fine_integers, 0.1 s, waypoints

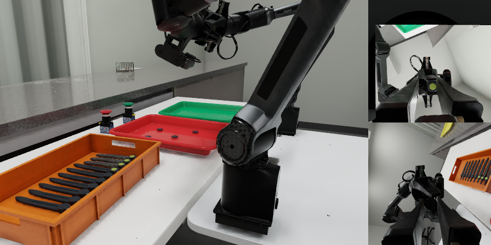R 193 -19 326, 17 98 -11, 37 -17 -91, 20. L 188 22 309, 10 -97 -23, 91 -1 41, 31. Camera -89 745 293, 39 -88 -27, -91 -41 0
19342,-1914,32553,-16907,-1993,-4322,1970,18805,2248,30856,15216,10834,-7334,3114

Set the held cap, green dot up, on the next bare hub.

19304,-1954,32574,-16841,-1988,-4281,1408,19296,1789,32257,14474,10861,-7965,3208
